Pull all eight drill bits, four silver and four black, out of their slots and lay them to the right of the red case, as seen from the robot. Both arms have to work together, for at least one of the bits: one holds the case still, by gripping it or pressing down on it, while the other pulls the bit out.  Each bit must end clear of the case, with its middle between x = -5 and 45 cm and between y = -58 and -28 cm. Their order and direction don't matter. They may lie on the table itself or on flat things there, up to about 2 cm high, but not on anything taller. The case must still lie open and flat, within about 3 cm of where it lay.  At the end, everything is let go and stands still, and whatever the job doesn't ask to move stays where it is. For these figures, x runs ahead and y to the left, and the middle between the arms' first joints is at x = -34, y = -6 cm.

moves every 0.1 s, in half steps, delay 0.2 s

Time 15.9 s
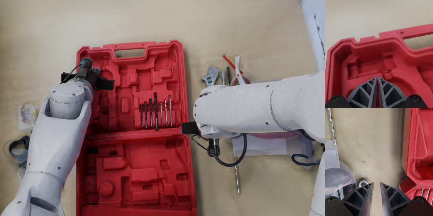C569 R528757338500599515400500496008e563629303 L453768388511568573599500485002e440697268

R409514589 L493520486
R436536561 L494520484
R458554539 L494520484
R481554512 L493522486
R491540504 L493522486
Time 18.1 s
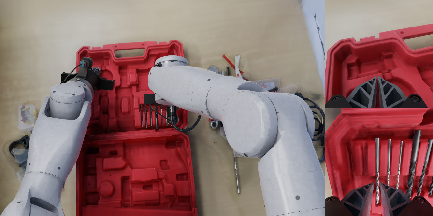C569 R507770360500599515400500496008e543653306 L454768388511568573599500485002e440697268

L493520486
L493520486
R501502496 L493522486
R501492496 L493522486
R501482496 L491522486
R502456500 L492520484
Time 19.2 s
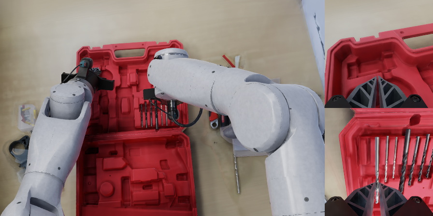C569 R507761359500599516400500494003e545645306 L454768388511568573599500485002e440698268

L491522486
L491520486
L491520486
L493520486
L493520486
R508480492 L493520486
R516460483 L493520486
R552462455 L493520486
R585474428 L493520486
R610490409 L493522486
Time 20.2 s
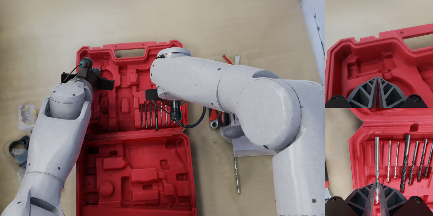C569 R510756355499599516400500495003e551638306 L454768388511568573599500485002e440697268

R611494407 L493522486
R610498403 L491520486
R610498401 L491520486
R605508406 L493520486
R600520409 L493522486
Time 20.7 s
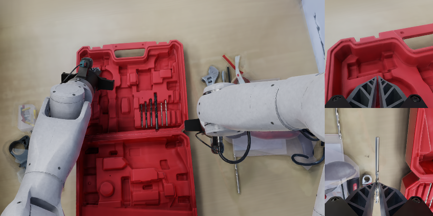C569 R534755335500599516400501494003e568626302 L454768388511568573599500485002e440697268

R574548431 L493522486
R549572450498504501497 L491522486
R526576469 L491522486
R517570481 L493520486
R506550493 L493520486
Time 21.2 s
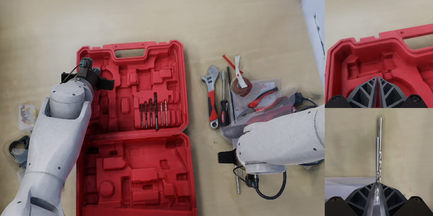C569 R552764319499599517400500495003e579628300 L453768388511568573599500485002e440697268

R499536494 L494520484
R499518496500498500514 L494520484
R499508498500498500506 L493522486
L493522486
L491522486
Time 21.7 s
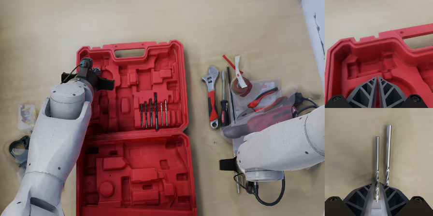C569 R554774318499599516400500496008e578636302 L454768388511568573599500485002e440698268

L491522486
L493522486
L493522486
L491522486
L491520486
L491520486
R500476500 L493520486
R500452500 L493520486
R481422518 L494520484
R461402536 L493520486
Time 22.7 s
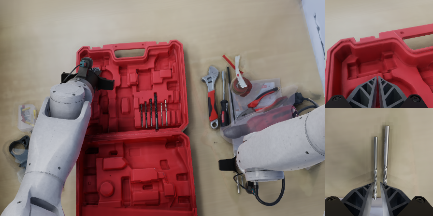C569 R553770317499599516400500495007e577633302 L454768388511568573599500485002e440697268

R422428568 L493520486
R401466587 L493522486
R392492591 L493520486
R391500587 L491520486
R391502587 L493520486
